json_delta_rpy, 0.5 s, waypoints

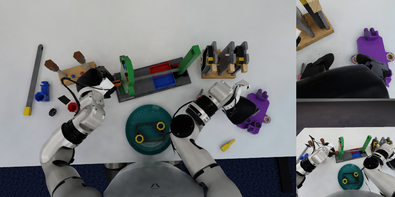R 269 -311 56, 43 -34 -83, -55 -84 6, 49, tips -14 52 126, -16 111 124, -48 41 56. L 332 129 79, 10 -50 -86, 97 26 -4, 18, tips 7 64 122, 9 90 129, 47 35 55. Camera 155 15 692, 20 -1 -98, -3 -100 1

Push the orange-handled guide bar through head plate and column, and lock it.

{"right": {"position": {"x": 0.0, "y": -0.1, "z": 0.1}, "grip": 0.49, "thumb": {"thumb_x": 0.0, "thumb_y": -0.2, "thumb_z": 0.0}, "index": {"index_x": 0.0, "index_y": 0.2, "index_z": 0.0}}, "left": {"position": {"x": 2.6, "y": -6.4, "z": -1.3}, "rotation": {"roll": 0.6, "pitch": -0.2, "yaw": 0.2}, "grip": 0.00, "thumb": {"thumb_x": 0.0, "thumb_y": 0.3, "thumb_z": -0.2}, "index": {"index_x": 0.2, "index_y": 0.6, "index_z": 0.2}}}
